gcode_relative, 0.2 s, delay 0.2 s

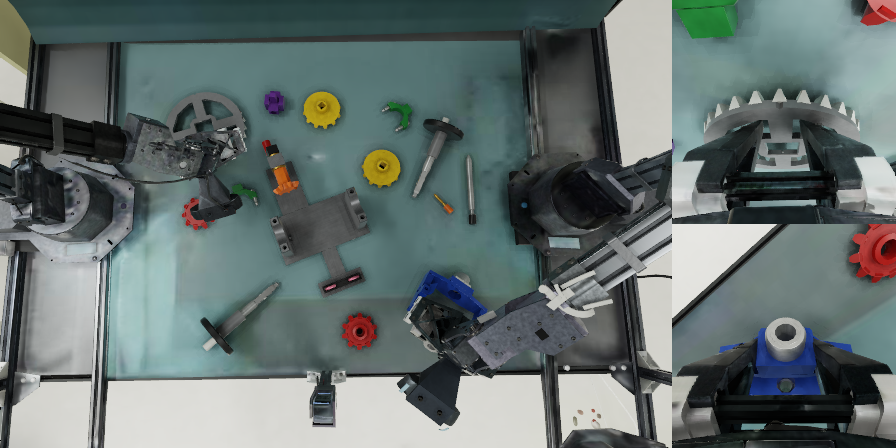R -239 -197 85, -6 3 -100, 60 80 -1, 48. L 130 229 17, 43 11 -90, -28 96 -1, 35. Camera -161 -10 797, 16 -2 -99, -2 -100 2

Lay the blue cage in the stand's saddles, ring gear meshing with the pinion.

T1 G91 G1 X0.0 Y0.0 Z0.0 A0.0 B0.0 C0.0 S47.0
T2 G91 G1 X-0.1 Y0.3 Z0.1 A0.5 B-0.2 C0.1 S8.5
